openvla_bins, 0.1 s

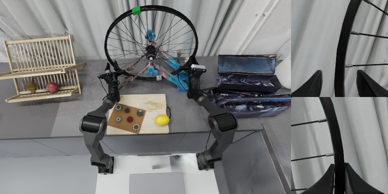R 276 -230 893, 3 -97 26, 98 8 18, 11. L -205 -203 923, -10 -95 30, 94 -19 -27, 43. Camera 904, -2 -51 -86

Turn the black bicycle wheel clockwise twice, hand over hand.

128 128 128 128 128 128 0 128 128 128 128 128 127 0
